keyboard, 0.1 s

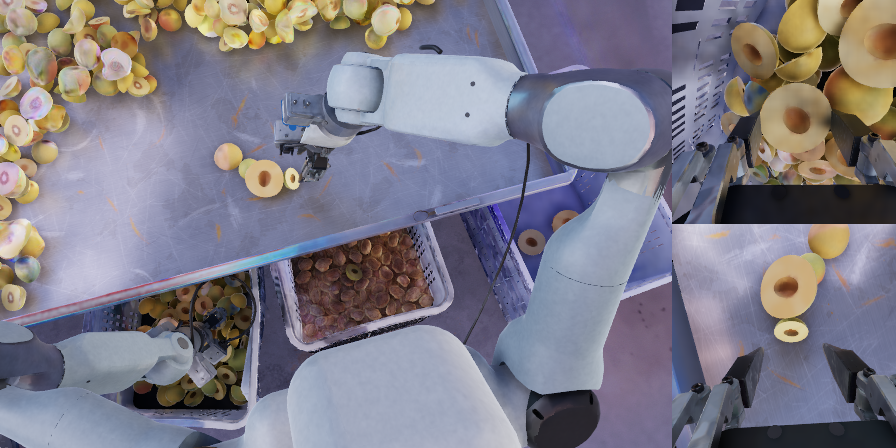R -67 957 386, -34 94 -1, -5 -1 100, 56. L -290 1328 144, 10 93 36, -76 31 -57, 54. Camera 1438, 0 96 27, 100 0 0

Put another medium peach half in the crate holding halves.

R> a5 f14 s1 x1 L> w1 z12
